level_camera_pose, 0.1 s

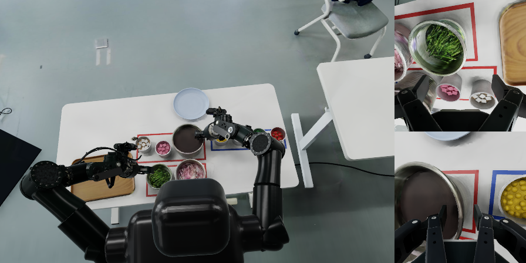R 7 1217 504, -33 93 18, 94 32 7, 46. L -260 1145 319, 19 96 20, -98 17 9, 87. Camera 1313, -2 91 40, 100 2 0
R502804376467593518594532507046 L435786330519596520402517509087

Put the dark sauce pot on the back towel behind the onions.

R502804376467593518595532507046 L435786330519596520402517510088
